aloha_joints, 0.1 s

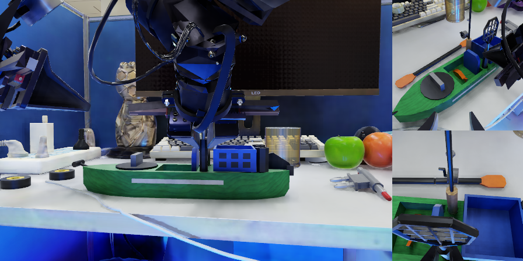R joints 52 106 63 -3 42 35, 371 -26 77, 81 -2 -58, -2 -100 0, 10. L joints -18 71 24 25 28 13, 317 127 128, 64 -68 -34, -73 -69 1, 26. Camera -33 -16 111, 100 0 -4, 0 -100 0
[-0.306, 1.231, 0.427, 0.430, 0.484, 0.223, 0.30, 0.899, 1.853, 1.094, -0.058, 0.725, 0.617, 0.12]

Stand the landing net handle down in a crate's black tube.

[-0.306, 1.231, 0.427, 0.430, 0.484, 0.223, 0.30, 0.897, 1.828, 1.125, -0.116, 0.738, 0.619, 0.00]
